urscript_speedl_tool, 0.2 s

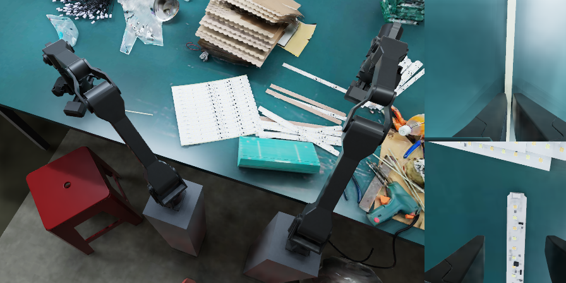R 490 801 618, 19 94 29, -49 34 -80, 31. L -415 876 587, 4 100 -2, 18 1 98, 3. Camera 888, 0 89 45, 100 0 0

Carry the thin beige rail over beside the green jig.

speedl(in_tool([0.000, 0.000, 0.000, 0.00, 0.00, 0.00]), a=5) # right
rq_move(163) # right
speedl(in_tool([0.000, 0.007, -0.001, -0.03, 0.00, 0.01]), a=5) # left
rq_move(255) # left
